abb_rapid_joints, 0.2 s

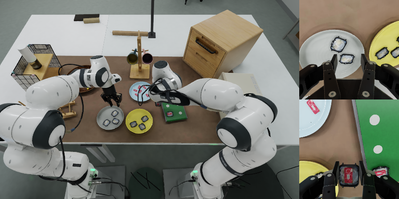R joints 30 0 3 -128 -2 125 41, 426 -90 99, -2 -1 -100, -5 -100 1, 37. L joints -6 -4 -15 -132 -17 113 3, 393 200 98, -30 -15 -94, -19 -96 22, 48. Camera -156 -12 1037, 53 -2 -85, -1 -100 2
T_ROB_R: MoveAbsJ [30.5,0.4,2.7,-127.7,-2.3,125.5,40.5], vmax, fine, tool0;
T_ROB_R: g_MoveTo 37.2;
T_ROB_L: MoveAbsJ [-5.8,-3.8,-15.3,-132.3,-17.3,113.0,3.4], vmax, fine, tool0;
T_ROB_L: g_MoveTo 48.3;

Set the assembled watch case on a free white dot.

T_ROB_R: MoveAbsJ [29.0,-0.4,1.7,-129.4,-2.5,127.3,33.5], vmax, fine, tool0;
T_ROB_R: g_MoveTo 0.0;
T_ROB_L: MoveAbsJ [-6.6,-1.0,-15.7,-128.9,-14.8,110.0,11.5], vmax, fine, tool0;
T_ROB_L: g_MoveTo 48.4;
